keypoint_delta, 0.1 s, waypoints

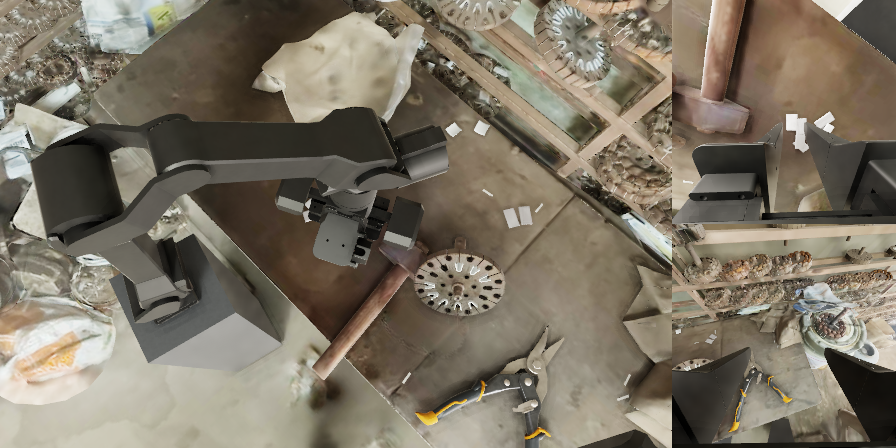R 297 473 -103, 66 66 36, 49 -2 -87, 86. L 15 701 218, -4 100 -1, -95 -3 31, 25. Camera 749, 0 96 29, 100 0 0

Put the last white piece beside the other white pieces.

R500500500498500504502500496 L499509497494499501503500499
